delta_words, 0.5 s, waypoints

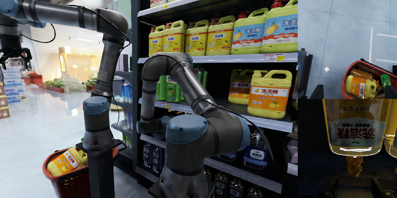R 256 343 1143, 64 -35 69, -73 1 68, 52. L -713 8 817, -24 93 28, 53 -12 84, 88. Camera 538, 0 21 98, 100 0 0

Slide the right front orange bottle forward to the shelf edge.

R right 48 up 1 away 59 tipaway 1 ccw 5 tipright 1 open 1 L right 0 tipaway 0
